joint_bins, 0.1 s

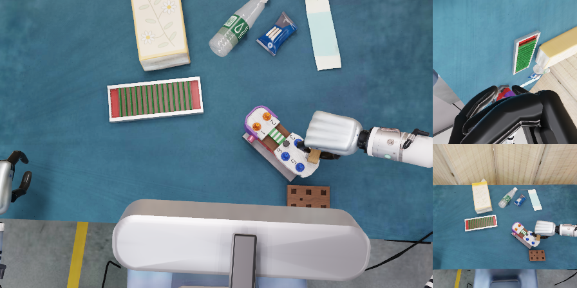R joints 57 -68 -9 -50 -135 74 46, 378 -218 156, -47 16 -87, 31 95 0, 21, tips -22 103 110, -42 121 137, -43 79 92, -54 79 74, -68 84 61. L joints -11 -69 8 -91 79 95 7, 320 420 187, 42 -61 -67, 88 9 47, 17, tips 29 97 114, 53 115 133, 49 78 87, 63 78 74, 72 83 55. Camera 209 1 1117, 19 1 -98, 3 -100 0

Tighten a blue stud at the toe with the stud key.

128 128 128 128 128 128 128 0 128 128 128 128 128 128 128 128 128 128 128 128 128 128 128 128 128 128 128 128 128 128 46 128 128 128 128 128 128 128 128 128 128 128 128 128 128 128
